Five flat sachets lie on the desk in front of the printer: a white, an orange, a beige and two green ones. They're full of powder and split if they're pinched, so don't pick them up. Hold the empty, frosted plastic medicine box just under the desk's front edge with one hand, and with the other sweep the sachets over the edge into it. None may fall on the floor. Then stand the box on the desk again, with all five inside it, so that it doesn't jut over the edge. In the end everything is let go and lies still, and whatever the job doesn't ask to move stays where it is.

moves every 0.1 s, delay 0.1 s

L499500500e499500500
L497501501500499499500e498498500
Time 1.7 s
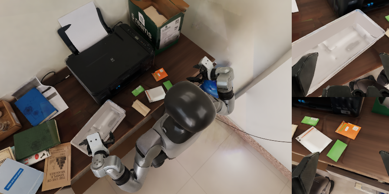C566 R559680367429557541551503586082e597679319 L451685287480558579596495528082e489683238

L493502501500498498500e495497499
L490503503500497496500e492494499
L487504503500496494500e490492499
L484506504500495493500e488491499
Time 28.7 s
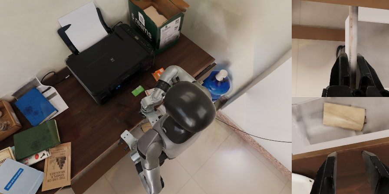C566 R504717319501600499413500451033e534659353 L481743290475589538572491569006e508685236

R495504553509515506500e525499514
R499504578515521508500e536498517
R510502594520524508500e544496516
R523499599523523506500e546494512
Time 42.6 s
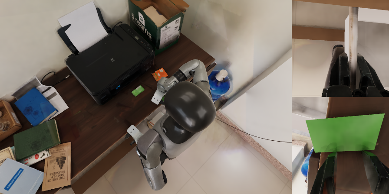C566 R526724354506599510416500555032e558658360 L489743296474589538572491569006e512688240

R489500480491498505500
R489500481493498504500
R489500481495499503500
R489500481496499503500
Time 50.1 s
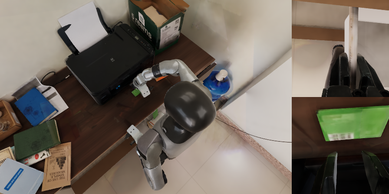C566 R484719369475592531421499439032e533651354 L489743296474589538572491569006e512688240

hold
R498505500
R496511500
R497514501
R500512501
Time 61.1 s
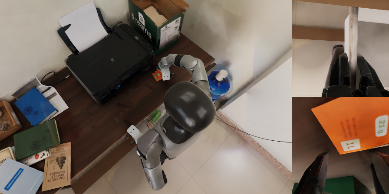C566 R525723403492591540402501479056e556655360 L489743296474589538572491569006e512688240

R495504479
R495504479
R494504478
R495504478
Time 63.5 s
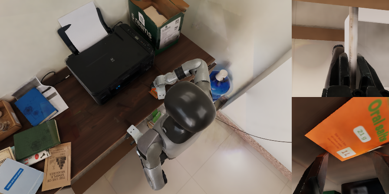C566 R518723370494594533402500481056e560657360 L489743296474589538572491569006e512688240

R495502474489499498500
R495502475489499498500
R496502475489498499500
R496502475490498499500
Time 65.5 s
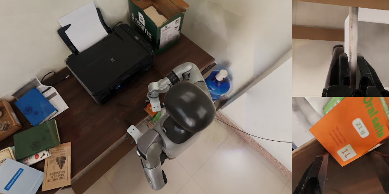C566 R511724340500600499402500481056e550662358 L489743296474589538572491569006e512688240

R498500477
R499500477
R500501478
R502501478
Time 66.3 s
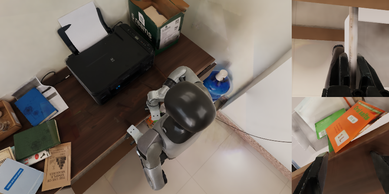C566 R511724328500600500402500481056e545665355 L488743296474589538572491569006e512688240

R504495488
R503489491e495491502
R502484492498498500500e495487503
R504483491497499499500
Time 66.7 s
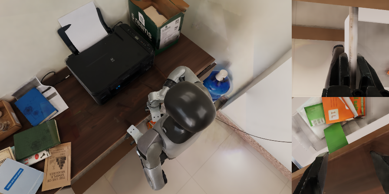C566 R511720328499600501402500481056e544664356 L488743296474589538572491569006e512688240

R505488490496499499500
R503487494497499499500
R502486498497498499500
R502484500497498500500
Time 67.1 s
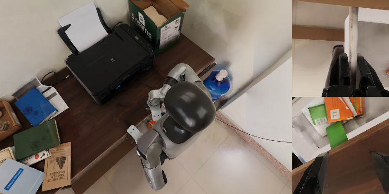C566 R511717328500600500402500481056e543660357 L488743296474589538572491569006e512688240

R502484499497498500500e502483504
R501486497497498500500e499483503
R502493494497498499500
R505500492497498498500
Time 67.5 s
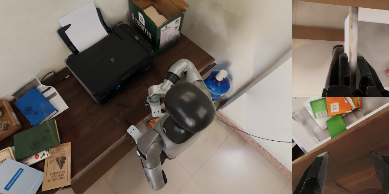C566 R511711331499600501402500482056e544655358 L488743296474589538572491569006e512688240

R503500493498498499500
R502500494
R502500494
R502500493
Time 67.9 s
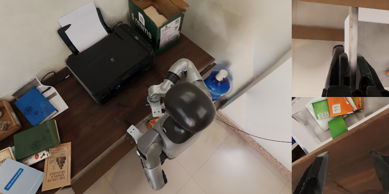C566 R511711330500600500402500481056e544654358 L488743296474589538572491569006e512688240

R502500495
R501500497
hold
hold
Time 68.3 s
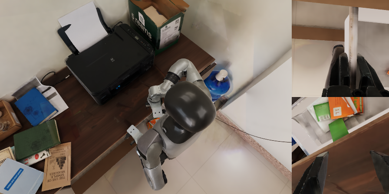C566 R512711329501600499402501480056e544655358 L488743296474589538572491569006e512688240

hold
L495500496
L491500492
L487500489
L489499491
L489499491
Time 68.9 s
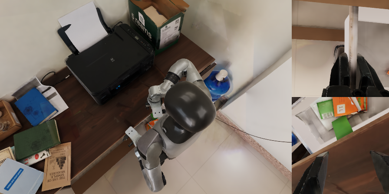C566 R512711329501600499402500480056e544655358 L485743294474589538572492568006e510687238

L488500490
L487500488
L488501489
L488500489
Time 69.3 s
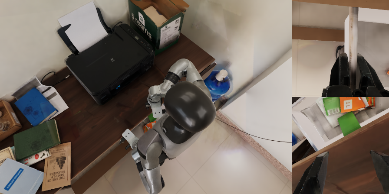C566 R512711329501600499402500480056e544655358 L482743291474589538573491568006e508685236

L487500489
L485500488
L486501489
L486500489
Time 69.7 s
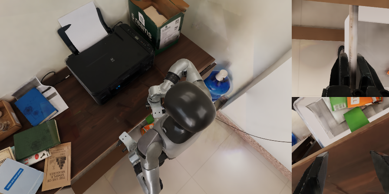C566 R512711329501600499402500480056e544655358 L478743287475589539573491568006e506683234

L486500487500499499495
L485500486
L485500488
L485500488
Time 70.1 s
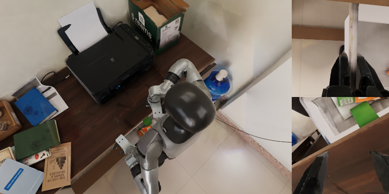C566 R512711329501600499402500480056e544655358 L474743283476589539573490568006e504681233

L485500488
L484500486
L484499487
L484499487
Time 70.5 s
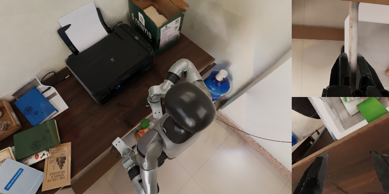C566 R512711329501600499402500480056e544655358 L471743280476589539573489568006e502679232

L483499487
L482499486
L483499487
L483499486
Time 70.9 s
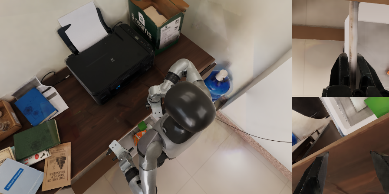C566 R512711329501600499402500480056e544655358 L467743277477589539573489568006e500678231

L483499486500499500495
L481498485
L483498486
L482498486
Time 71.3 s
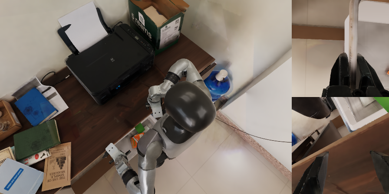C566 R512711329501600499402500480056e544655358 L463744273478589540573488567006e498676230

L482498485
L480498484
L481497486
L480497485
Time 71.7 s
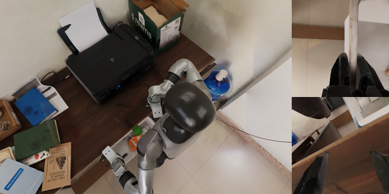C566 R512711329501600499402500480056e544655358 L460744269478589540573487567006e497675230

L480496485498498501495
L478496484498498501495
L480496486
L481496486498498500495
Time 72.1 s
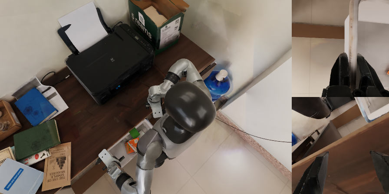C566 R512711329501600499402500480056e544655358 L455744265480590539573487568006e494674230

L480495486497498500495
L479494484496498499495
L482495485496498499495
L482495485497498499495
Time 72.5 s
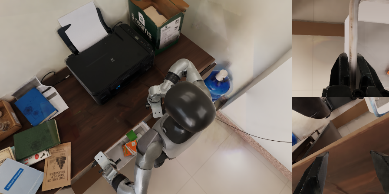C566 R512711329501600499402500480056e544655358 L452743261482591536573488568006e491673230

L481495485497497499495
L480494483496497499495
L481494484496497499495
L483494483496498499495
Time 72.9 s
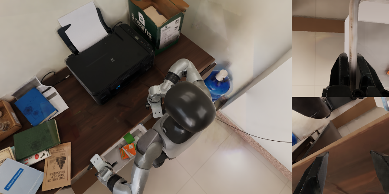C566 R512711329501600499402500480056e544655358 L448743257485593533572488568006e487672231

L484494482496498498495
L485494480495498498495
L486494482495498499495
L488494481495498499495
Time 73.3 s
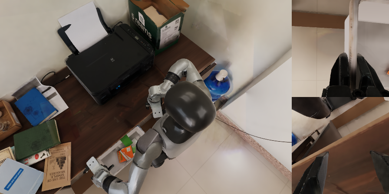C566 R512711329501600499402500480056e544655358 L445742252489595529571487569006e484670232

L488494480495498498495
L488493479494498498495
L489494481494498499495
L492491481496498500495
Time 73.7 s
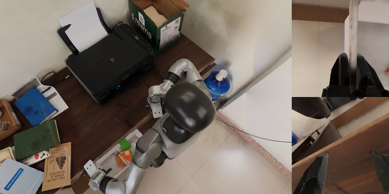C566 R512711329501600499402500480056e544655358 L444742248492596526571487569006e482669233

L493489481497498501495
L493486480498499502495
L492488486499498502494
L491485491499498503494
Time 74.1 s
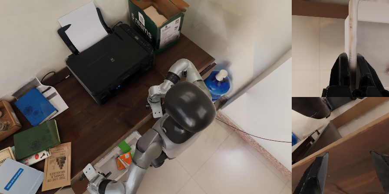C566 R512711329501600499402500480056e544655358 L445740243494597524571487569007e482667232

L490481494498498503494
L490478496499498503494
L490479498499498502494
L490478499500498502494
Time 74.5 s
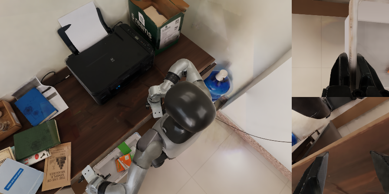C566 R512711329501600499402500480056e544655358 L445735241494597523571488569006e483663230

L490477499500498503494
L490477500501498503494
L489478501501498503494
L489477501501498503494
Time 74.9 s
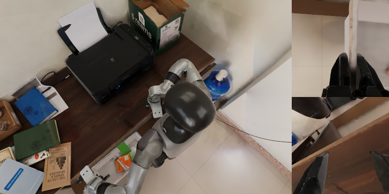C566 R512711329501600499402500480056e544655358 L445729241494597523571488569006e483658229

L490477501500498502494
L490477501500498503494
L490478502501498503494
L490478502501498503494
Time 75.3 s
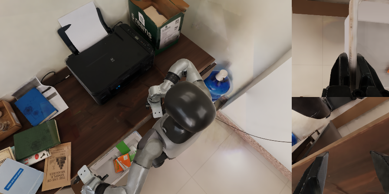C566 R512711329501600499402500480056e544655358 L445724241494597522571489569006e484655228

L489478503502498503495
L488477504502498503494
L488478504502498503494
L486480506502498504494
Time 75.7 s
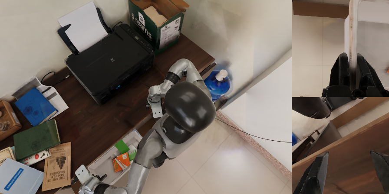C566 R512711329501600499402500480056e544655358 L444718241493597523571488569006e484651228

L485481508503498505494
L484481509503498505494
L485482509503498505494
L484485510503498504494
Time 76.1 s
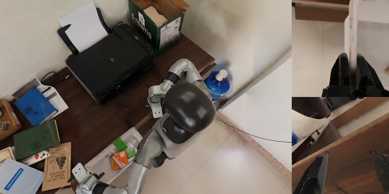C566 R512711329501600499402500480056e544655358 L441714244491596525571489569006e484650228

L483488512502498504494
L482490513502497503494
L483491511502497503494
L483492510502497503495
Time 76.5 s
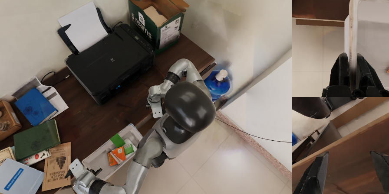C566 R512711329501600499402500480056e544655358 L438712249489595528572488568006e482650230

L484494510501497503494
L483494512501497503494
L484495511501497502494
L484495511501497502494
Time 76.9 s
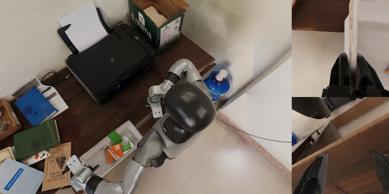C566 R512711329501600499402500480056e544655358 L435711252488595528572489568006e478650232

L484495511501497502494
L484495513501497502494
L484495512501497503494
L484495511501497502494
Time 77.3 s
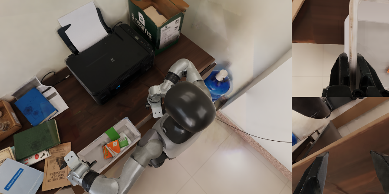C566 R512711329501600499402500480056e544655358 L431712257488595529572489568006e474650235

L484494512502497502494
L483494513502497503495
L484494512502497503494
L484494513501497503495
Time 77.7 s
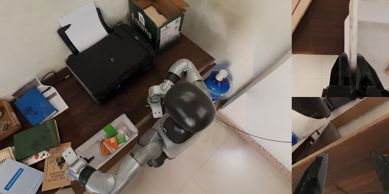C566 R512711329501600499402500480056e544655358 L428712261488595529572488568006e471650238

L483494513501497503494
L483494513502498502494
L484495511501498502495
L484495510501497502494
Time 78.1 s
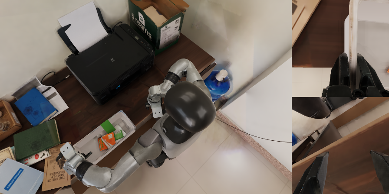C566 R512711329501600499402500480056e544655358 L424712267487594531572488568006e468651243

L485495509500497502494
L485494507500497502495
L486496504498497502494
L488495500498497502495
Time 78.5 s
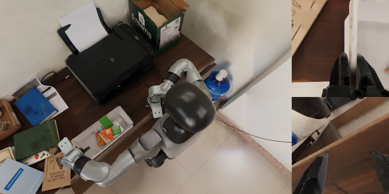C566 R512711329501600499402500480056e544655358 L421712272487593533573487567006e465653247

L488495501499497502495
L487495501500497502495
L486494505501497503494
L486493502500497503494
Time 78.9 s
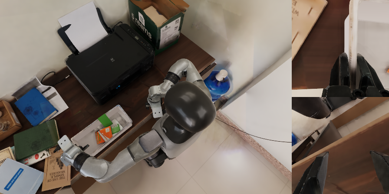C566 R512711329501600499402500480056e544655358 L419714275487594533573487567006e463655250

L487493502500497503494
L487493503500497503495
L488493501500496503494
L490493499501496503495
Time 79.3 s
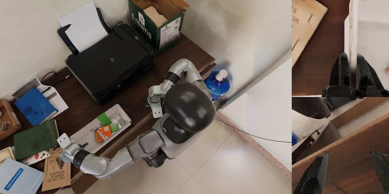C566 R512711329501600499402500480056e544655358 L417715277487594532573488567006e462658252

L491494498501496503494
L491495499501497503495
L490494501502497504494
L490494500502497504494
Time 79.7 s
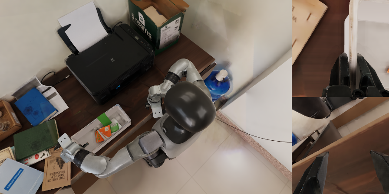C566 R512711329501600499402500480056e544655358 L418717277487594531573488568006e462659253

L490493500502497504495
L490493501502497503495
L490494500502497503494
L490495499501497503495
